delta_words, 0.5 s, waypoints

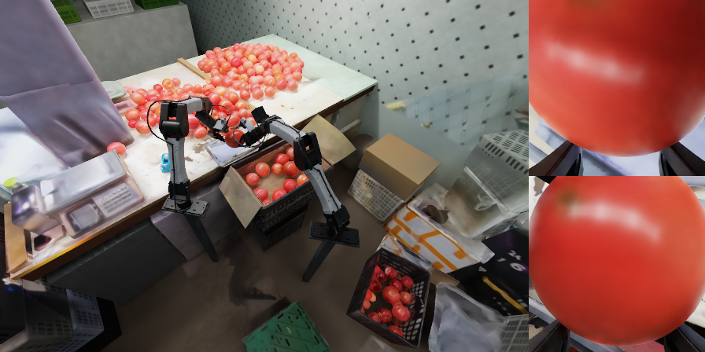R -109 781 851, -68 71 17, 49 27 83, 62. L -209 785 905, 63 78 -5, -42 28 -86, 50. Camera 891, 0 78 62, 100 0 0

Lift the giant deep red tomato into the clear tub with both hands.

R left 39 down 10 away 14 tipaway 5 ccw 3 tipleft 5 close 1 L right 2 down 41 near 10 tipnear 4 cw 1 tipright 2 close 1
